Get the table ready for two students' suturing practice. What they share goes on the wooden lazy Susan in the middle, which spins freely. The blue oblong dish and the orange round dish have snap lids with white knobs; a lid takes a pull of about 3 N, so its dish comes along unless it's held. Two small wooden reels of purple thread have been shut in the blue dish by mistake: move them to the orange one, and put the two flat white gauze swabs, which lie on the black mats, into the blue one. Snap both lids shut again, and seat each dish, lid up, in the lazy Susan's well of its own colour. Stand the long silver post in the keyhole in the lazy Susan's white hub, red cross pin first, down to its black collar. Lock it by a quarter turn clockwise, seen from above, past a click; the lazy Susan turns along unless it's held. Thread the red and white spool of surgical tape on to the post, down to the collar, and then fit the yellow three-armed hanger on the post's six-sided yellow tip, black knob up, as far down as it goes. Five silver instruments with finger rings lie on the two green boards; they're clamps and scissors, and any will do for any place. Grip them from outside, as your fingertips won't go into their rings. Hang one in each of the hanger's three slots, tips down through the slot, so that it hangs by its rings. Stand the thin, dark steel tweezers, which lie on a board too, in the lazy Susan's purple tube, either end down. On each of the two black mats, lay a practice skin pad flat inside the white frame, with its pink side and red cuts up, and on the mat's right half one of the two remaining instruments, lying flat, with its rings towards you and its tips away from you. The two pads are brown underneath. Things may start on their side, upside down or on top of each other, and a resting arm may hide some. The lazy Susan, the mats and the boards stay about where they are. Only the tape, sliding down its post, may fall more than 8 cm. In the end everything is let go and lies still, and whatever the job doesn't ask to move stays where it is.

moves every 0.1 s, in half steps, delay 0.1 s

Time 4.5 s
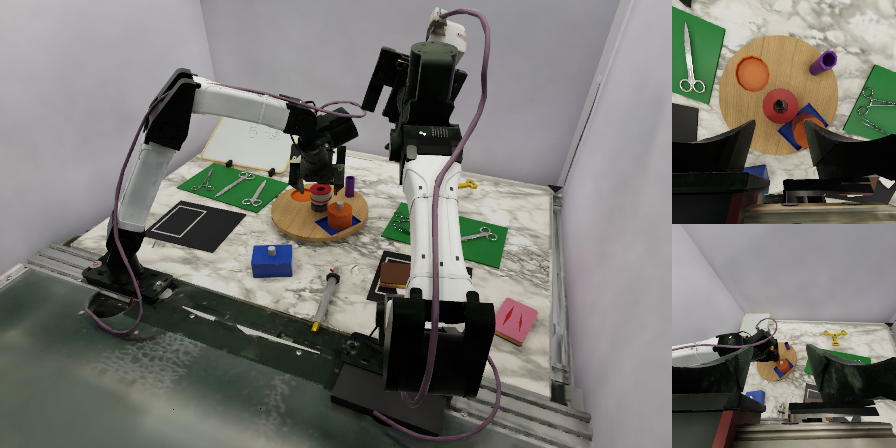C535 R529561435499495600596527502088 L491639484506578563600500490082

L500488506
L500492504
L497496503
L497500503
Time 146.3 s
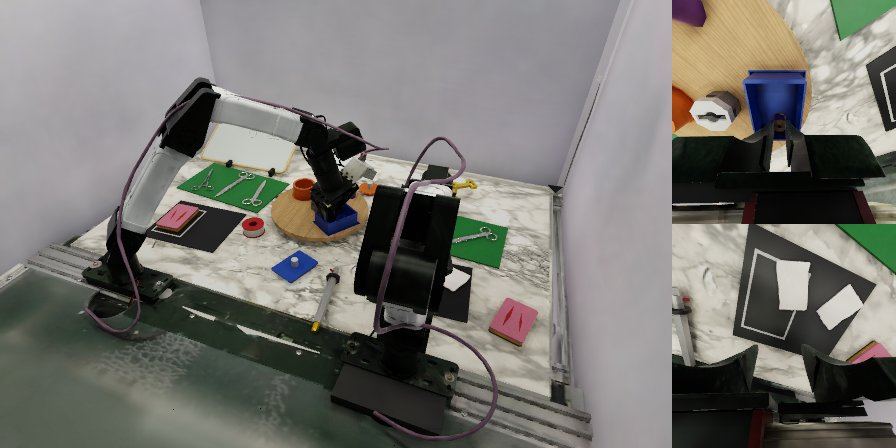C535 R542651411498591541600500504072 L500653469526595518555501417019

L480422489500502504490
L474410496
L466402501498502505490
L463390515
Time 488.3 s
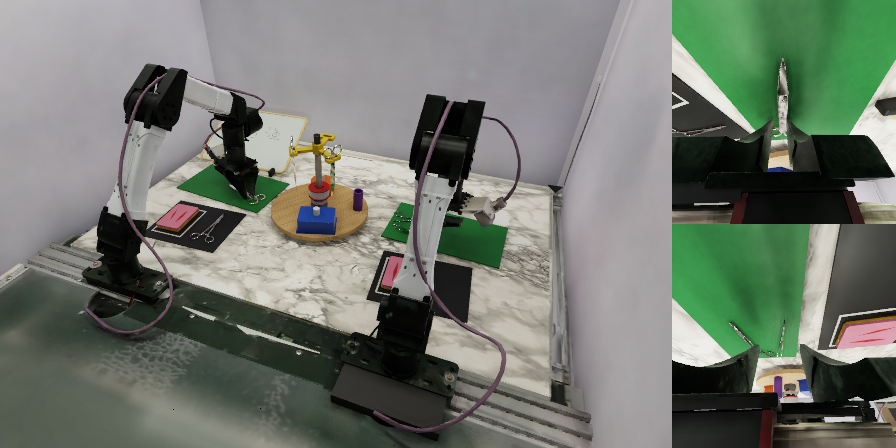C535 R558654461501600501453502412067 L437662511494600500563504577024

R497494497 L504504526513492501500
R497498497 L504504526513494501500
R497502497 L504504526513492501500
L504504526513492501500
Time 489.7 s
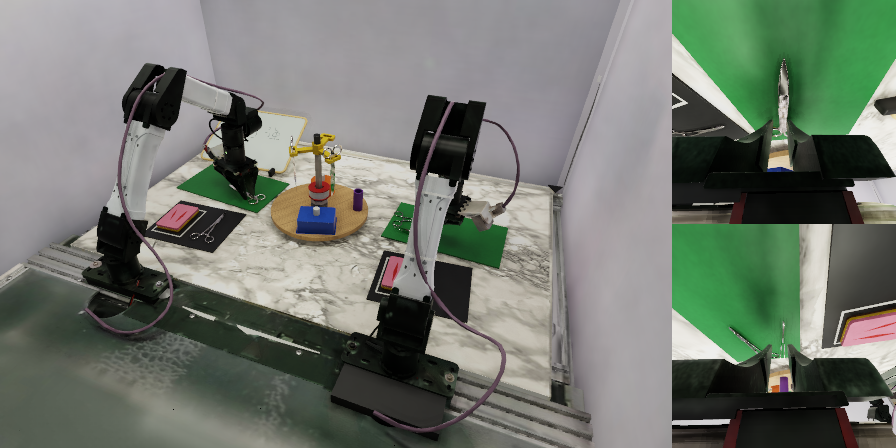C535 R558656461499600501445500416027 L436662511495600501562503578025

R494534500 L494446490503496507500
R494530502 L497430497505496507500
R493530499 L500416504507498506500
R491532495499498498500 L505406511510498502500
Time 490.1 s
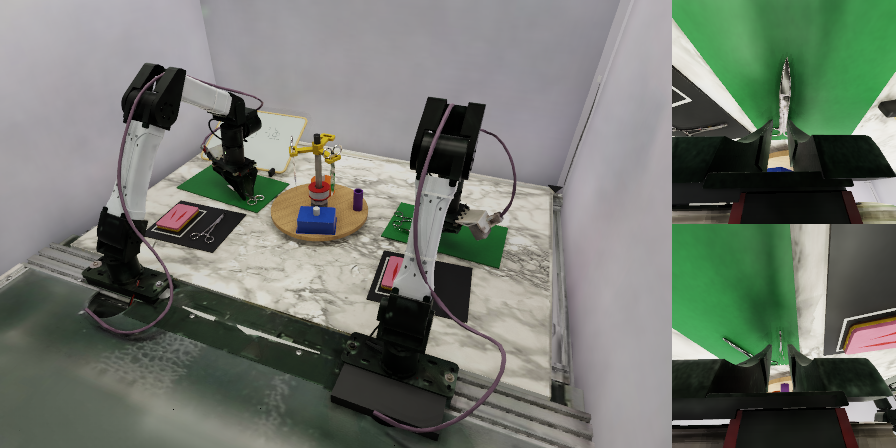C535 R558660460500600501443501418027 L435662510493600499561505579025

R491530493 L510406520513498501500
R492524497 L510412518514498498500
R491522493497498499500 L509416516514498498500
R491520493 L510418518516498498500
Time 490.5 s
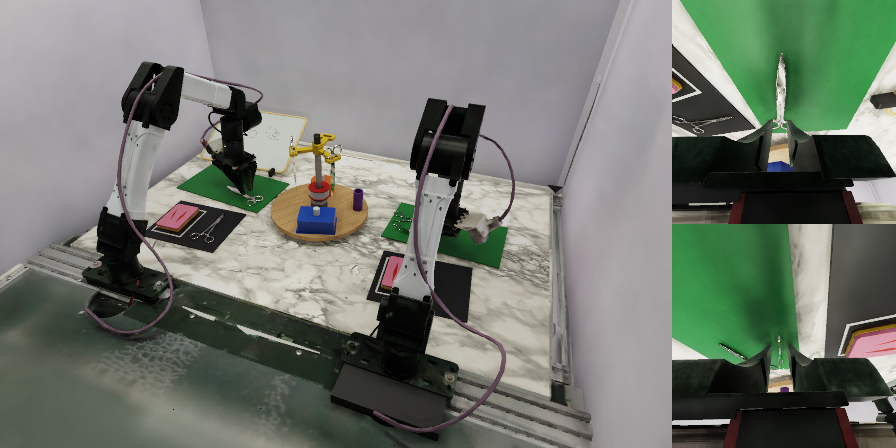C535 R558662460500600501443501418027 L436658511492600498561506579025

R491522493 L513416521518498497500
R491522493 L511418521518498497500
R492518492 L510426520516498498500
R495514493 L508434518516498498500
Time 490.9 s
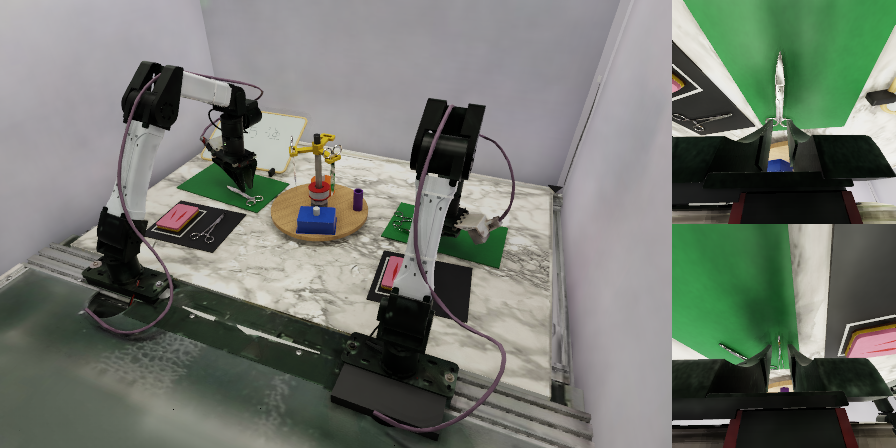C535 R558662460500600501443501418027 L436656511492600499561506579025

R493514494 L507438517514498498500
R493514494 L507438517514498498500
R493514494 L507438517514498498500
R495514493 L507438517514498498500
R493514494 L506438515514498498500
R493514494 L507438517514498498500
R495512493 L506442515514498498500
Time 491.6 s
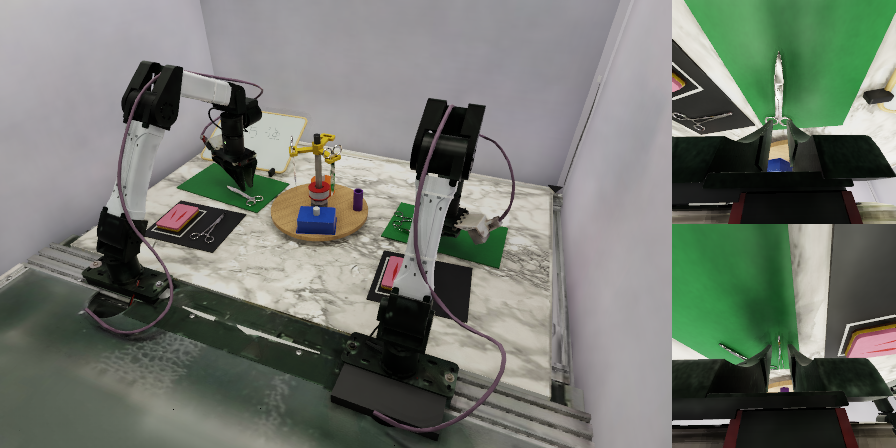C535 R558662460500600501443501418027 L436655512492600499561505579025

R495512493 L506450510512498497500
R495512493 L505468502508500499500
R495512493 L504488498
R495512493 L505506496
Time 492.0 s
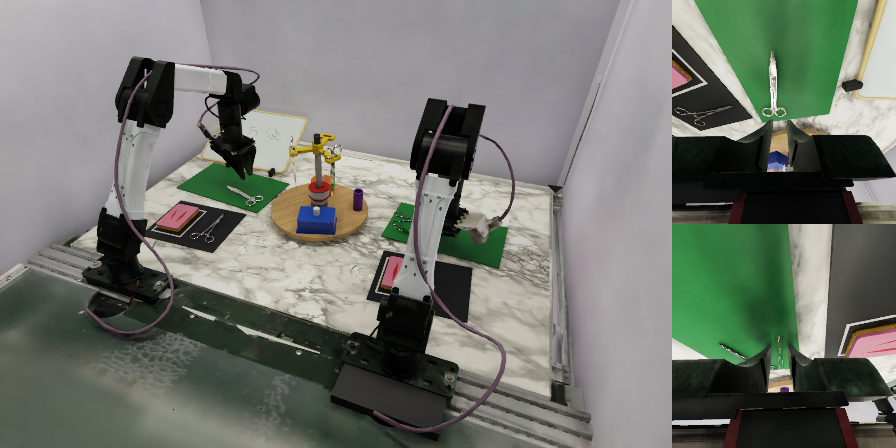C535 R558662460500600501443501418027 L436647514494600506560499580025

R495512493 L503512497
R495512493 L502512499
R495512493 L500512500
R495512493 L500512500
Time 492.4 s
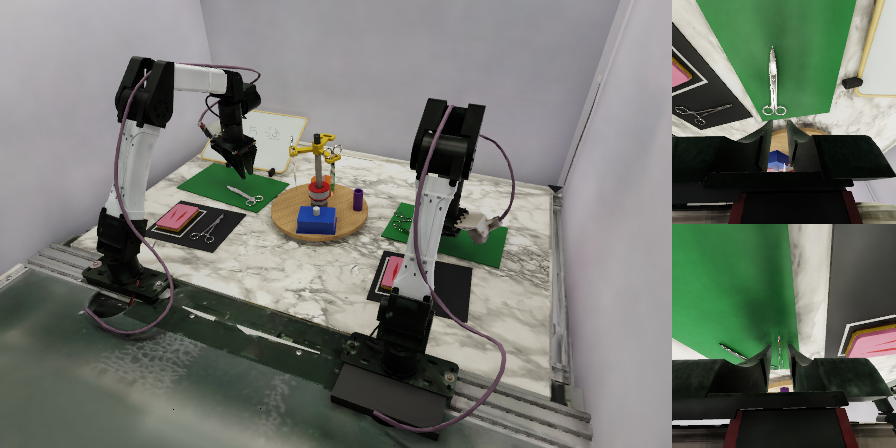C535 R558662460500600501443501418027 L437647514493600506561499579025

R495512493 L500512500
R495512493 L500510500
R495512493 L500510500
R495512493 L500510500
R495512493 L500510500
R495512493 L500510500
R495512493497498499473 L500506500
R495512493497498499473
R495512493497498499483
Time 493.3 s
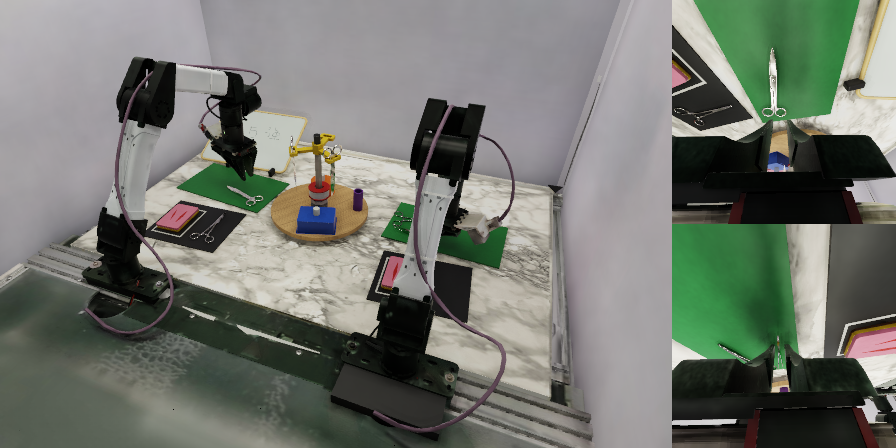C535 R557662459499600501443500418012 L437648514493600506561500579025

R498512494497498499494
R498512494497498499494
R498512494497498499494
R498512494
R498512494
R498512494
R498512494
R498512494
R498512494
R498512494
R498512494
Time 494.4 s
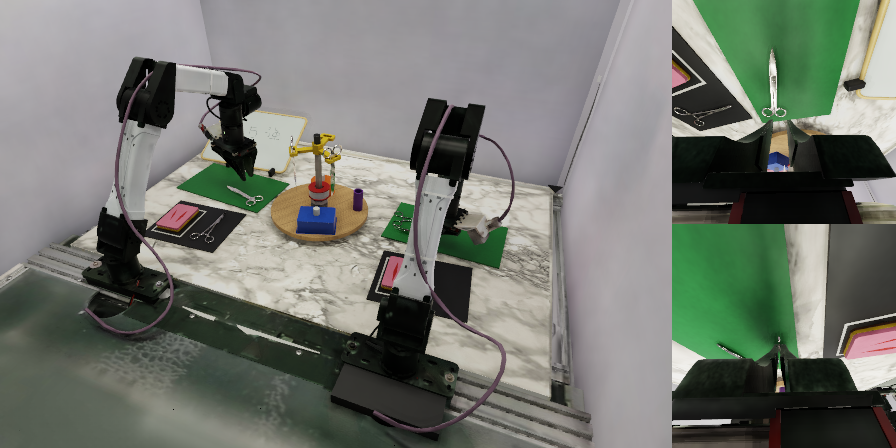C535 R557662459499600501443500418007 L437648514493600506561500579025

R498512494
R498512494
R498512494
R498512494
R498512494
R496500491
R495488487496496500494
R495470493500490496494
R497450503507482491494
R493438503514472486494
R492428501523462482494
R488418496529456477494
R489414500535452475494
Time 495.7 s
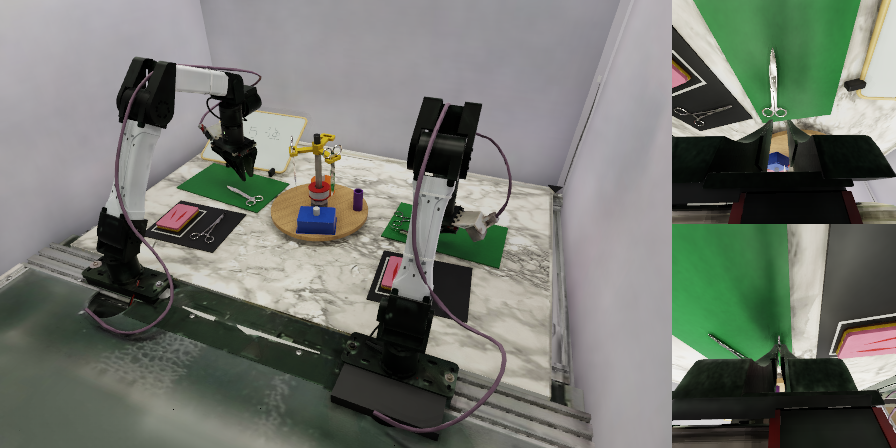C535 R554660458501600503452503412007 L437648514493600505561500579025

R488416507536448472494
R486422512535446470494
R488428518536446468494
R489428520536448468494
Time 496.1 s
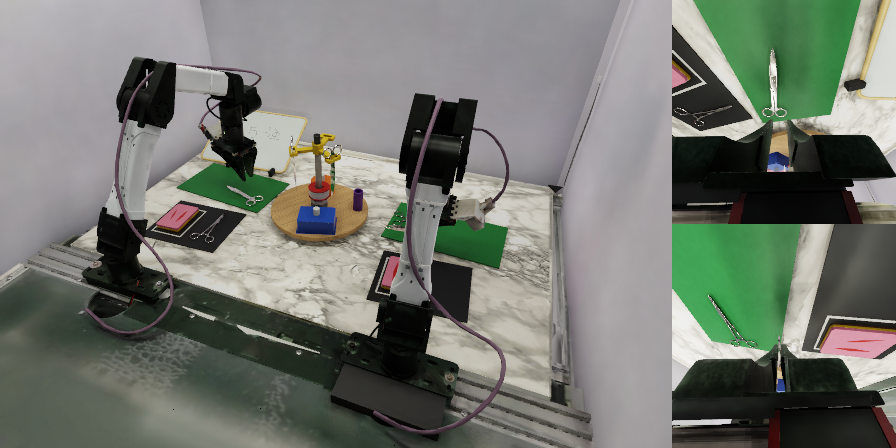C535 R550653455508598516473517405007 L437648514493600505561500579025

R490426524537448465494
R490424528537450465494
R489424531538450462494
R490424532538450462494
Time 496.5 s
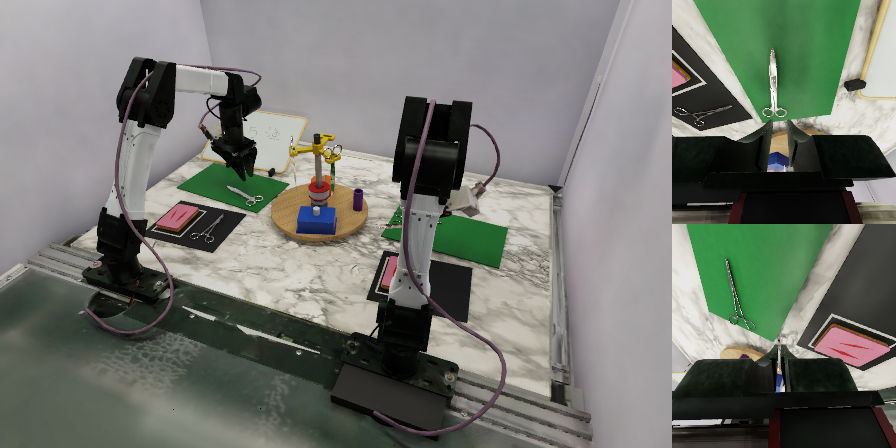C535 R545648455513595530498530405007 L437648514493600505561500579025

R490424534540452460494
R489422537541452459494
R488420540542454456494
R487418542542454456494
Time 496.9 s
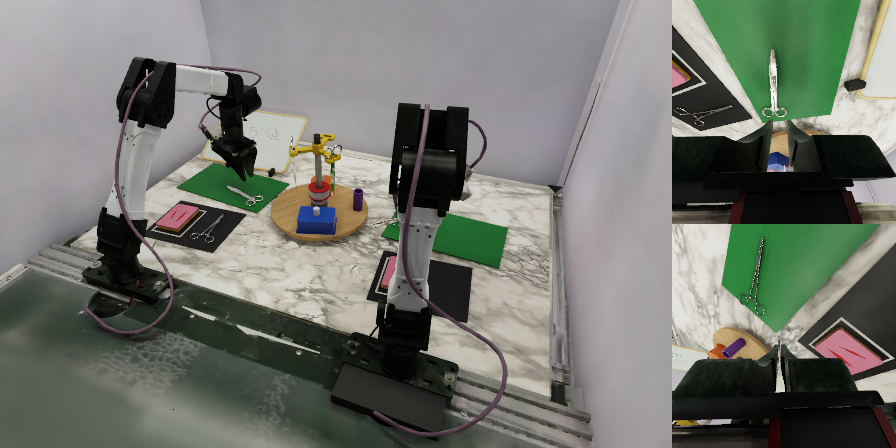C535 R541643456517588544524540411007 L437648514493600505561500579025

R489414546544456456494
R490412550546458455494
R488410550546460455494
R487408551547462452494
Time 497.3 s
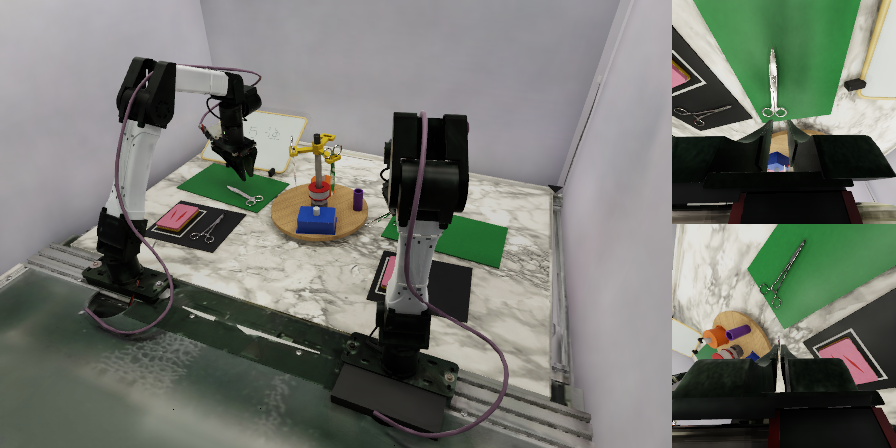C535 R537639458519579559549544425007 L437648514493600505561500579025

R486404554549464451494
R486402554551464451494
R486398556554466452494
R485392558555468451494
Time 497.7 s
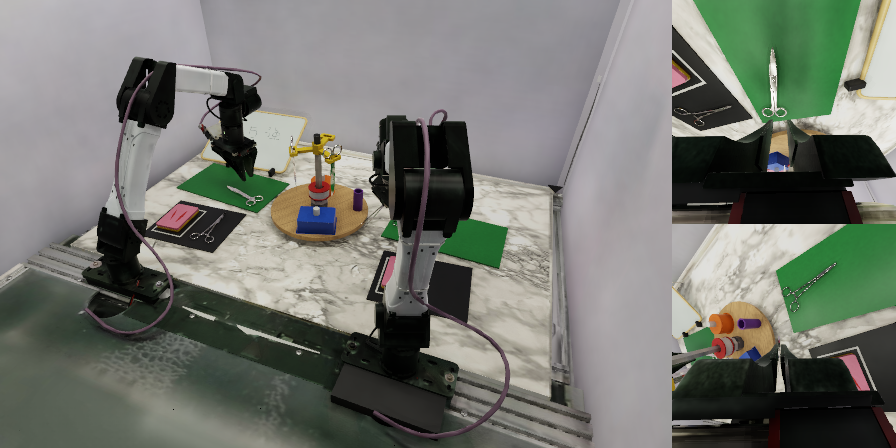C535 R532635462519567572570542442007 L437648514493600505561500579025

R482390562557470450494
R480390562557472450494
R479390563559474449494
R480390562560478451494
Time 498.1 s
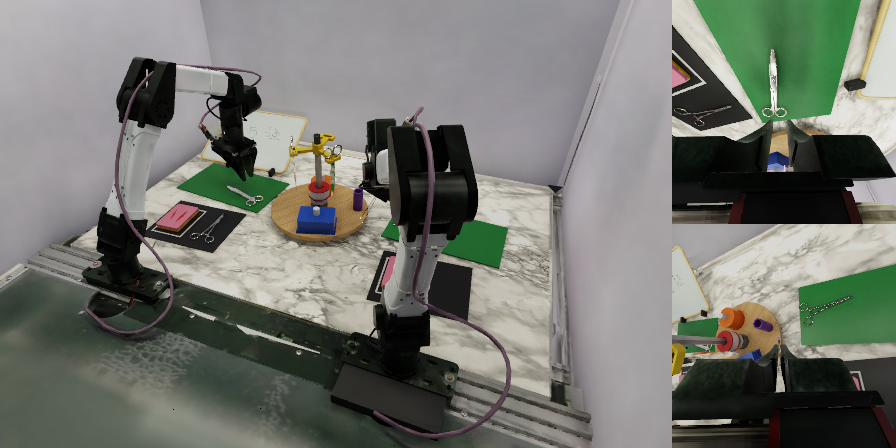C535 R528630467517552584586534462007 L437648514493600505561500579025

R479388565560480451494
R478388566560482451494
R476394568561484453494
R474394567561486453494
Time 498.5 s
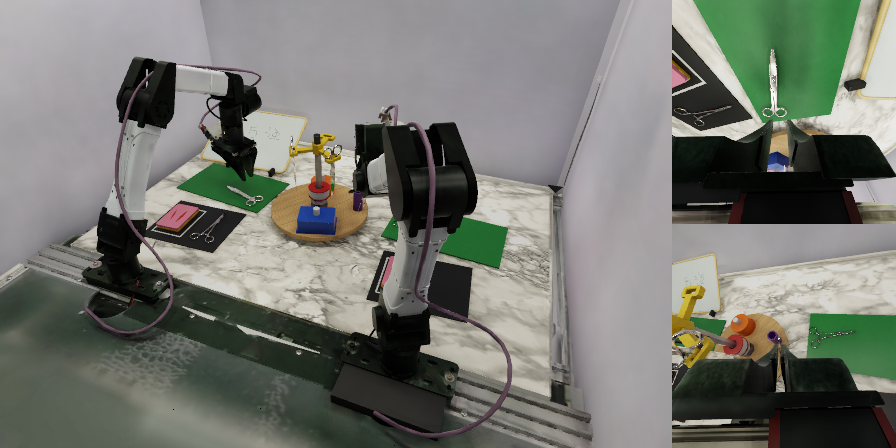C535 R523625474514533593596521479007 L437648514493600505561500579025

R474402572559488460494
R474406574555490466494
R481422564548494476494
R486430556542496482494
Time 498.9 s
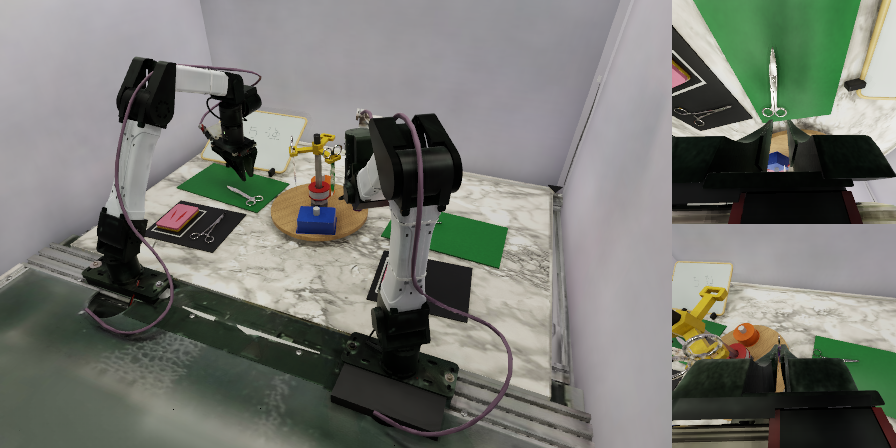C535 R518625482510518598599505489007 L437648514493600505561500579025

R490416543539498490494
R494416533534500494494
R497418523532500498494
R500428520528500499494
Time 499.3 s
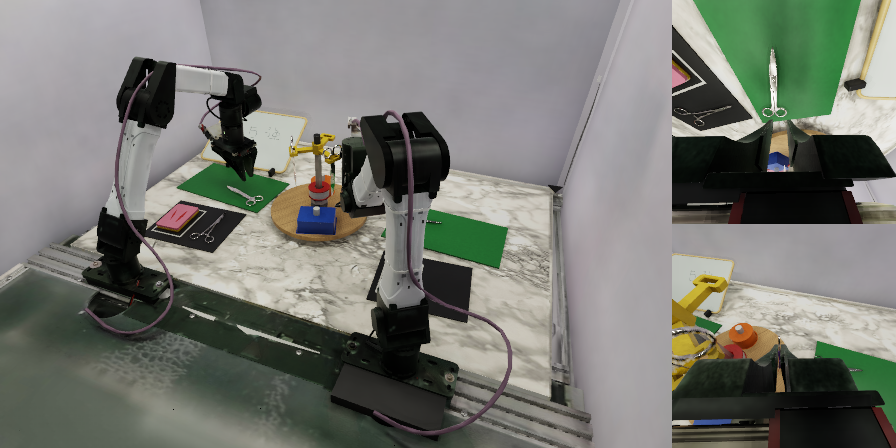C535 R517628485509514599600499491007 L437648514493600505561500579025

R501440517523500499494
R502448514522500500494
R501452513519500499494
R501456513519500499494
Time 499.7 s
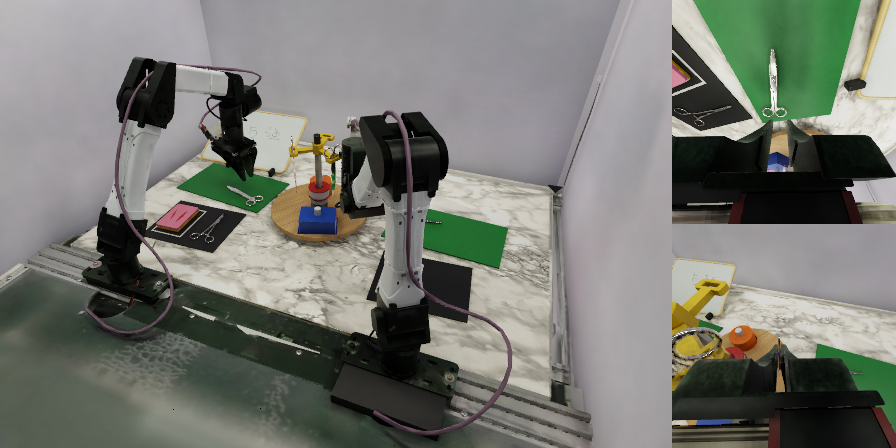C535 R517628485508512599600499492007 L437648514493600505561500579025

R503450512519500499494
R505444513520502500494
R505440513520500500494
R505440513520500500494
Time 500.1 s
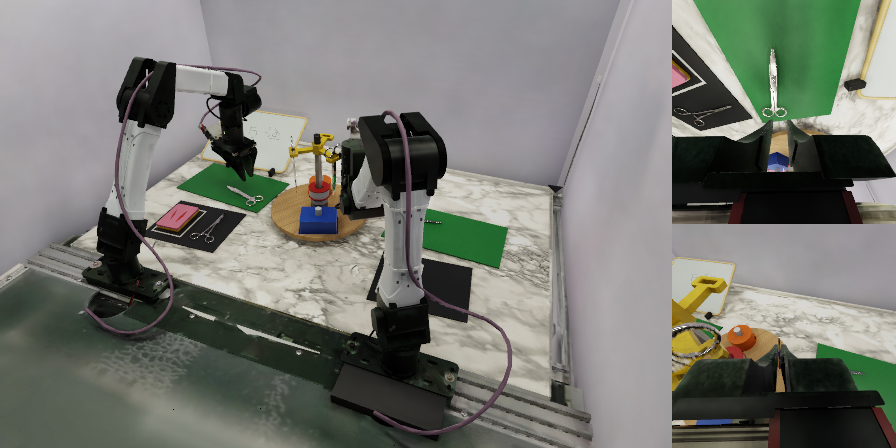C535 R517629486508512599600499492007 L437648514493600505561500579025

R503440512520500500494
R503440512520500500494
R503440512520500500494
R503442512520500500494
R500446511517500499494
R499454509513500501494
R499462507509500501494
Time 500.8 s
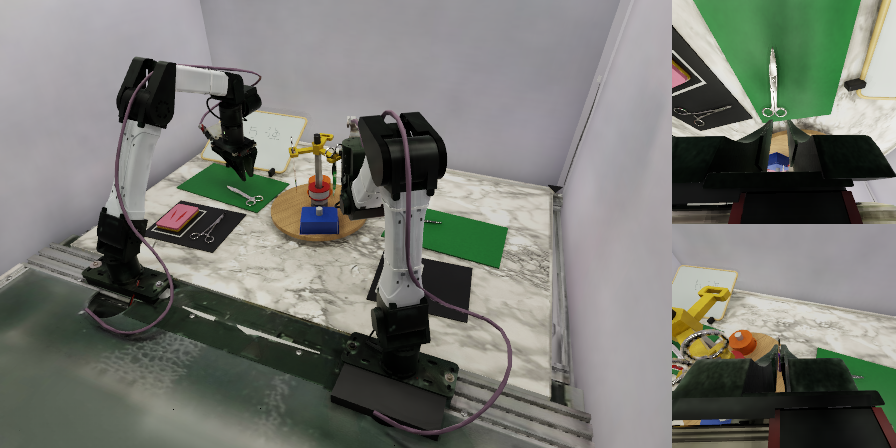C535 R517626486508508599600499492007 L437648514493600505561500579025

R500472504507500501494
R499486503
hold
R500510500
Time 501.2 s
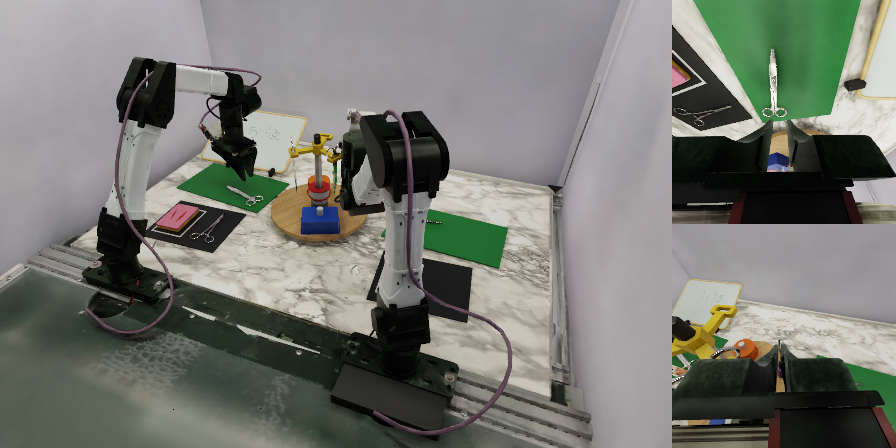C535 R516620487508502600600500492007 L437648514493600505561500579025

R500512500
R500510500
R498510501
R500510500
R500510500
R500512500
R500510500
R500510500
R500510500
R498508501
